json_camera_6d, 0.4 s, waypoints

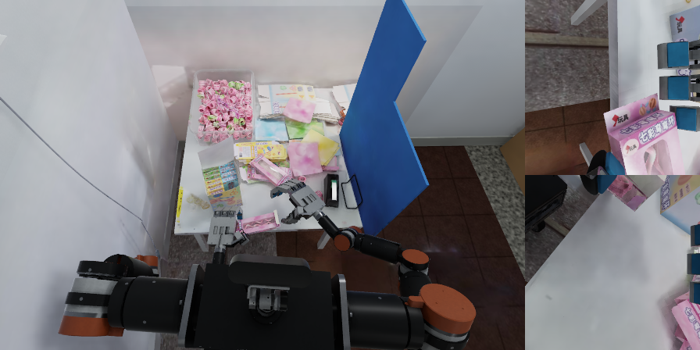R 92 159 1308, -36 56 75, 7 81 -58, 97, tips -100 -48 145, -136 -164 143, -106 -178 142, -80 -199 138. L -94 239 1298, 21 41 89, -45 -77 46, 55, tips -100 57 140, -114 138 143, -77 138 136, -47 148 130. Camera 1311, 2 -50 -86
{"right": {"position": [0.092, 0.159, 1.308], "rotation": [0.930, 0.155, 0.334, 0.071, 0.815, -0.575], "gripper": 0.097, "thumb": [-0.100, -0.048, 0.145], "index": [-0.136, -0.164, 0.143], "middle": [-0.106, -0.178, 0.142], "ring": [-0.080, -0.199, 0.138]}, "left": {"position": [-0.094, 0.239, 1.298], "rotation": [-0.869, 0.494, -0.021, -0.447, -0.769, 0.457], "gripper": 0.055, "thumb": [-0.100, 0.057, 0.140], "index": [-0.114, 0.138, 0.143], "middle": [-0.077, 0.138, 0.136], "ring": [-0.047, 0.148, 0.130]}}

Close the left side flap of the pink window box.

{"right": {"position": [0.090, 0.160, 1.310], "rotation": [0.931, 0.154, 0.331, 0.069, 0.815, -0.575], "gripper": 0.100, "thumb": [-0.100, -0.048, 0.145], "index": [-0.136, -0.163, 0.144], "middle": [-0.105, -0.177, 0.142], "ring": [-0.080, -0.198, 0.138]}, "left": {"position": [-0.094, 0.239, 1.298], "rotation": [-0.873, 0.486, -0.033, -0.448, -0.773, 0.450], "gripper": 0.054, "thumb": [-0.101, 0.057, 0.140], "index": [-0.114, 0.139, 0.143], "middle": [-0.077, 0.138, 0.136], "ring": [-0.047, 0.148, 0.130]}}
